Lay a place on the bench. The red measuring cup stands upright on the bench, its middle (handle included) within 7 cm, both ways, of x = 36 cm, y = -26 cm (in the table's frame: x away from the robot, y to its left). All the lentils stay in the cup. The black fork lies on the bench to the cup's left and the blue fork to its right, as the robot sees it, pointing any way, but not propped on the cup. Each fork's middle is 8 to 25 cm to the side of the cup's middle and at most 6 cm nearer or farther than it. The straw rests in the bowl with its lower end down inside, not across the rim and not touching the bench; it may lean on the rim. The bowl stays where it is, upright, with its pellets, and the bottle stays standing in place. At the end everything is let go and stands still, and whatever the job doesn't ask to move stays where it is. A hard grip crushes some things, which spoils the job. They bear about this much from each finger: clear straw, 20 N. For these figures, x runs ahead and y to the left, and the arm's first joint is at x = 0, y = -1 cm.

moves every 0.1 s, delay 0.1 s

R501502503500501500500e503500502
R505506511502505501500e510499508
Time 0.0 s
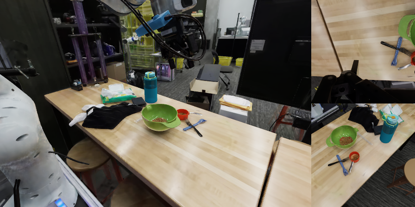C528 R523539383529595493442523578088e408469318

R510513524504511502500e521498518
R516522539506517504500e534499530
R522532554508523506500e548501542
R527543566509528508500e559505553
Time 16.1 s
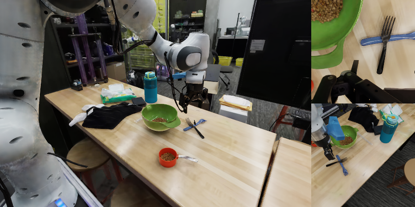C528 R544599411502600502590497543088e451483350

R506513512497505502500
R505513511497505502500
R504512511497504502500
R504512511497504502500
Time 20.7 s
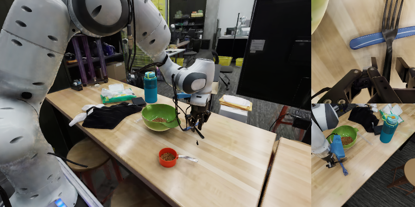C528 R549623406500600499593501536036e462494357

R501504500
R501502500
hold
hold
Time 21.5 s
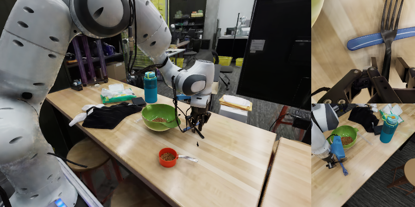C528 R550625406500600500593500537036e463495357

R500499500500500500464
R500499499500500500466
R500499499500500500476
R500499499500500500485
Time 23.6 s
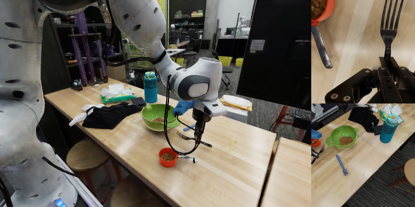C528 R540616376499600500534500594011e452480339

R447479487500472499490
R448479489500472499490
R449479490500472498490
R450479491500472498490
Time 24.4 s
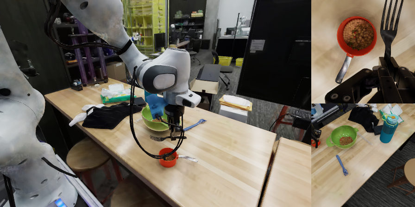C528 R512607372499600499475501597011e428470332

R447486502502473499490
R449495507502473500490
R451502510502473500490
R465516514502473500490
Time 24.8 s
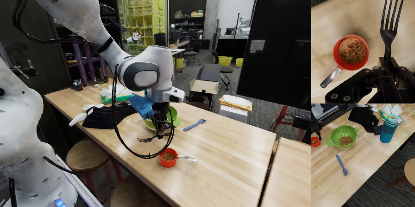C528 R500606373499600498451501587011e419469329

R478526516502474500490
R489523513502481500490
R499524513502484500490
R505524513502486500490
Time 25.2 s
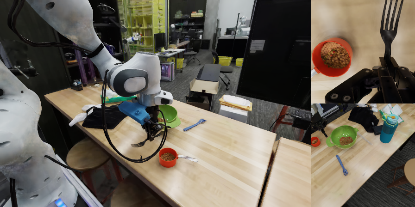C528 R492612376500600499430501571011e419469330

R508524513502487500490
R508522512501489501490
R508516510501492501490
R508513509500496500490
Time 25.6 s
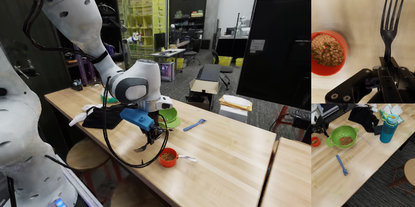C528 R492619378500600500422500562011e424470333

R508511508
R507511507
R506511506
R506511506
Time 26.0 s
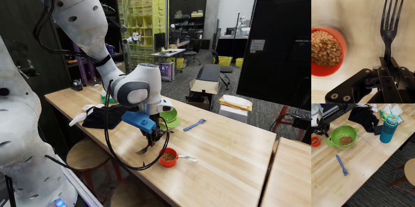C528 R493621378500600500420500560011e428470334

R506511506
R507508505
R507505505
R507503505
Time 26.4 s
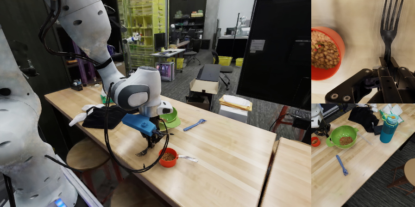C528 R492624379500600500420500560011e430471335

R507501505
R507501505
R506501504
R504501503
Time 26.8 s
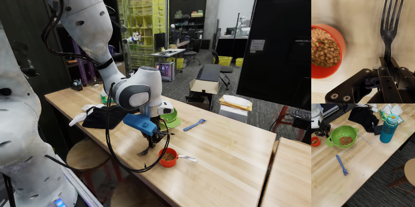C528 R494624380500600500420500560011e431471336

R502501501
R500501500
hold
hold
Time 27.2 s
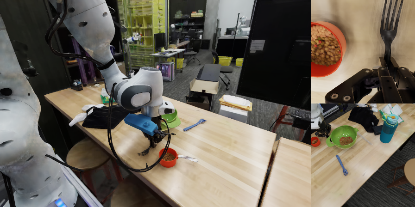C528 R494624380500600500421500561011e432472337

hold
hold
R499499500500500500539
R499499500500500500539
R499488500500500500538
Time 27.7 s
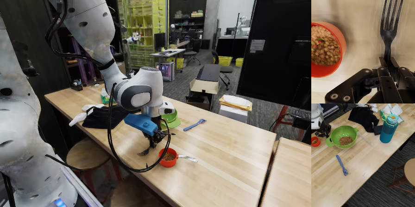C528 R494624380500600500421500561021e432472336

R499477500500500500529
R494460505499500502521
R488446510497501503512
R480436524496502504500
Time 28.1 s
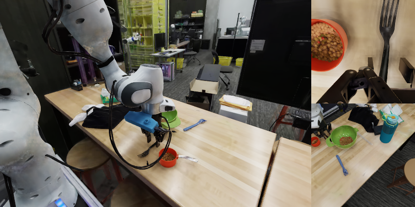C528 R495619381499600498421501561051e427470334

R473432535496502505500
R473442542496502505500
R477455543496502505500
R482470536497502505500
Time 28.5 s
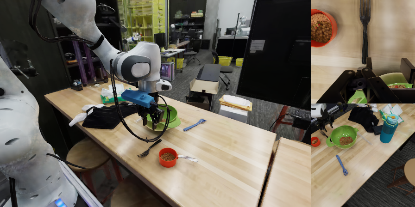C528 R490603391498600495421501562050e419469331

R487481536497503506500
R491486539497503506500
R493490545496502507500
R495493549496502507500
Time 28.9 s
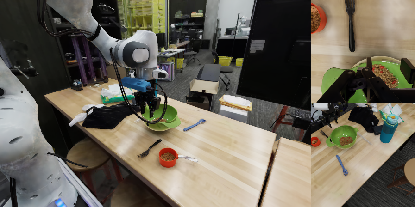C528 R488595403496600492423502563050e419469333

R496496551496502507500
R498497552495502507500
R500498551495501507500
R501497551494501507500
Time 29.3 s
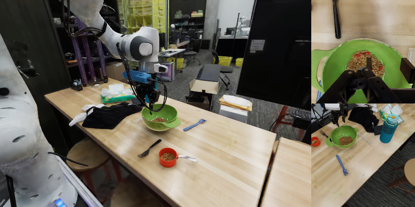C528 R487593417492599490424501565050e426471340

R501497551494501506500
R500497551494501506500
R499499537496501505500
R499500535496501505500
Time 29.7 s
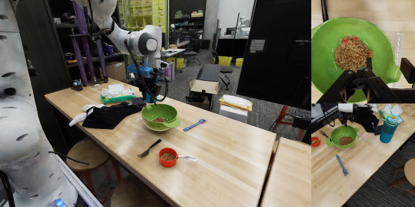C528 R488592431489598486425501566050e434475348

R499499531496501505500
R498498530496500505500
R497498523497500505500
R497499520497500504500
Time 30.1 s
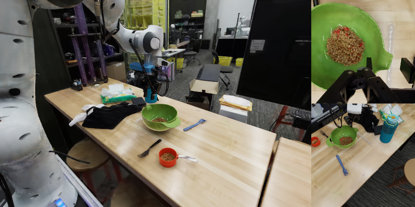C528 R488591439487598484425501567050e439479354

R497499518497500504500
R496499516497500504500
R495499515497500504500
R495499514497500503500
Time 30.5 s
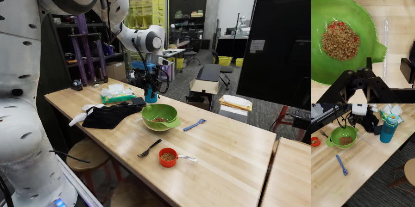C528 R489591443485598483426500567050e441482357

R495499513497499503500
R495499513498499503500
R495499512498499504500
R495500508498500504500
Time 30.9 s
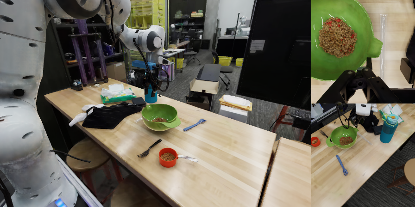C528 R489591446485597483426501567050e443483360

R495500505498500503500
R495500503498500503500
R494499502498499503500
R494498501498499503500
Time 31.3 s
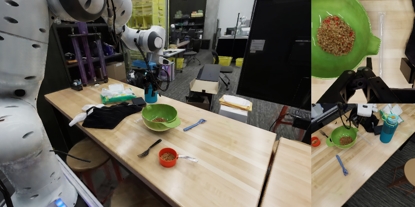C528 R489592447485597482426501568050e444484361

R494498501498499503500
R495499501
R497500501
hold
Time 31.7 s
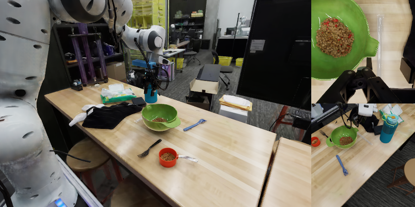C528 R488591447483597480426501567050e444485361

hold
hold
hold
hold
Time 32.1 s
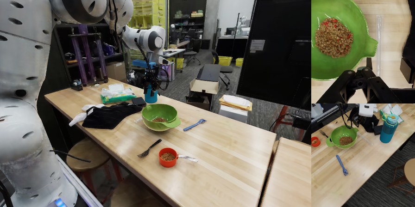C528 R488591448483596480426500567050e445485362

hold
hold
hold
hold
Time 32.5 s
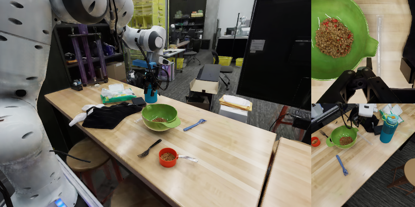C528 R488591447482596480426500567050e445486362

R501509504501500500486
R503518508501499500486
R505531513501499500489
R508541518
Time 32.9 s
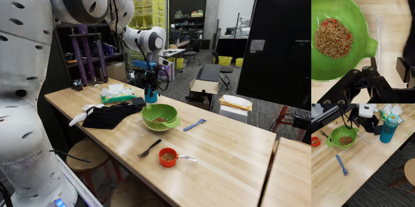C528 R488593448482596480426500567037e446486362

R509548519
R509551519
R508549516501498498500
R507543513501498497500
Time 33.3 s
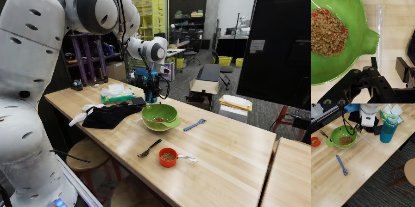C528 R489608451480596480425498567036e450492367

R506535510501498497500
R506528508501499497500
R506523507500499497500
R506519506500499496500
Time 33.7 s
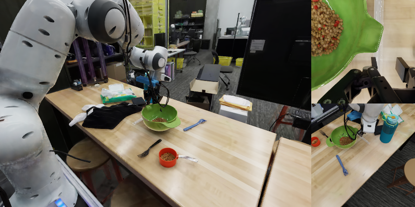C528 R489617452479596480425498566036e453497370

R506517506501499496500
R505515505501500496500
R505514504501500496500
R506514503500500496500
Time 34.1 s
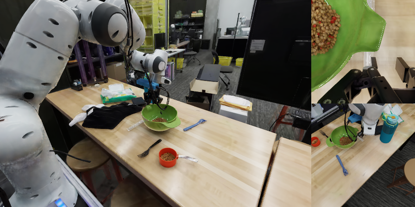C528 R489620453479596480425497566036e454499371

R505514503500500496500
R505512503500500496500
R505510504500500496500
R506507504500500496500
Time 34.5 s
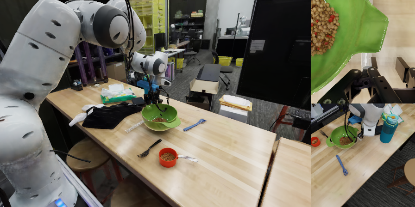C528 R489623453479596480425497566036e455500372

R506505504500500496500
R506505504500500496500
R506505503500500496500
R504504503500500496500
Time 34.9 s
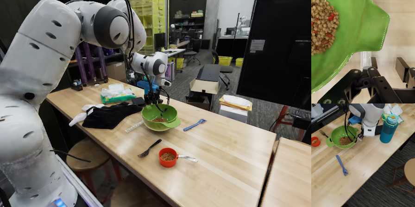C528 R490623453481596480425498566036e455500372

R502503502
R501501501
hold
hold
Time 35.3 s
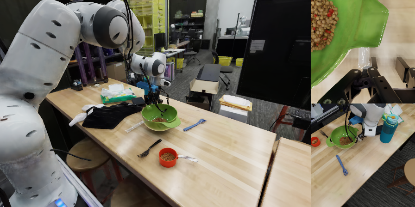C528 R490624454483597480425500566036e454500373

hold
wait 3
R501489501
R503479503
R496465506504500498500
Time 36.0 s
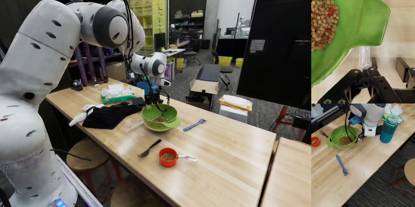C528 R491624454484597480425501566036e454500373

R487453506506499495500
R469450499509499493500
R454453491511500491500
R448466477511500491500
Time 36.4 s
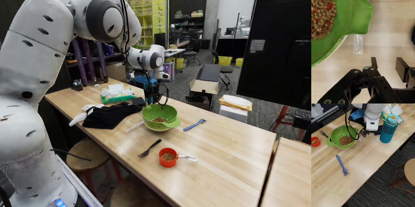C528 R488612460490599489424500565036e448493369

R448477465510501491500
R455489454509501491500
R462496448509502492500
R469501444510502492500
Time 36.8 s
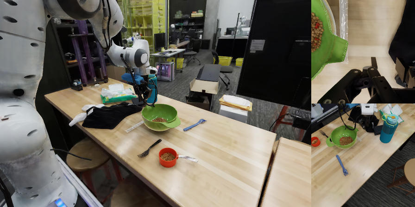C528 R476608454500600500424500565036e438481359

R473502443510501492500
R478503442510501491500
R483502441510502491500
R488501440509502491500
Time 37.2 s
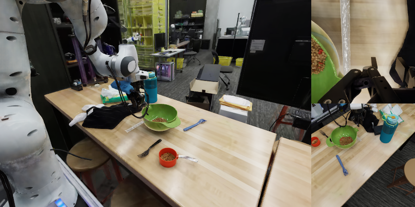C528 R469611442507599511424498565036e429475350

R492500440509501490500
R497500441509501490500
R499499441509501490500
R500497455507501492500
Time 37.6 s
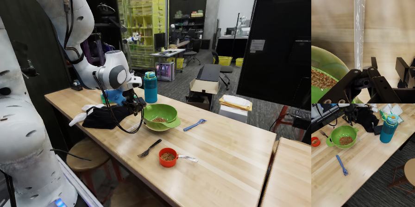C528 R467613430514597519424498566036e424471343

R505503464505501494500
R509508473504501495500
R510511479504501496500
R509515487503502497500
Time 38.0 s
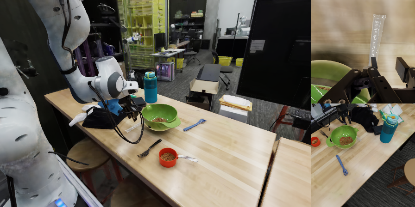C528 R468614419522595525424500565036e423470339

R507517495
R506517503e534509512
R507516508
R508514509
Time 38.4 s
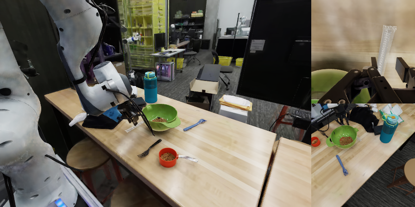C528 R468619417523594526425500566036e429472340

R508513509
R508512507
R509511505
R509508504
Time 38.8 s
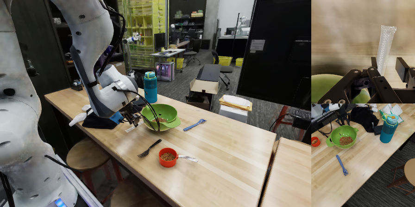C528 R468622418522594527425499566036e434474343

R509505502
R508503501
R507501500
R507501500
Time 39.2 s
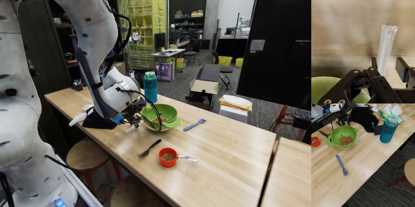C528 R469623419521594527425498566036e437475344

R507500500
R505500500
R503500500
hold
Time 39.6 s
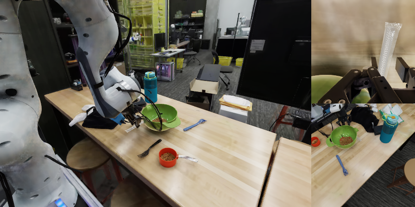C528 R471623419523594526425500567036e437475344

hold
hold
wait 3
R499500500500499501475
R499500500500500500475
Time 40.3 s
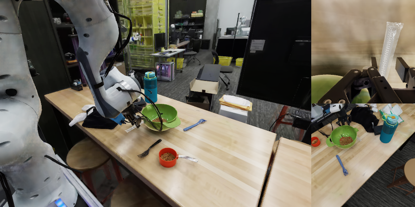C528 R471623419523594526425500567034e437475344

R500500500500500500477
R500500500500500500487
hold
hold
